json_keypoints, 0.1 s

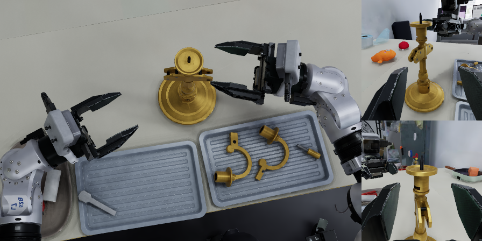R 363 -54 181, 31 94 16, 95 -31 -1, 55. L 323 106 160, 31 -95 2, -95 -31 0, 54. Camera 142 50 822, 22 -4 -97, -19 -98 0
{"right": {"points": [325.3, -165.9, 161.8, 327.0, -41.8, 181.7, 398.3, -65.4, 181.1]}, "left": {"points": [286.2, 220.2, 157.4, 287.9, 94.6, 159.7, 358.7, 117.7, 159.6]}}

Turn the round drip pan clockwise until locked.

{"right": {"points": [326.7, -160.0, 159.8, 326.8, -36.2, 182.2, 398.7, -59.2, 181.9]}, "left": {"points": [280.3, 229.3, 158.5, 284.5, 103.6, 160.1, 355.7, 128.7, 159.6]}}
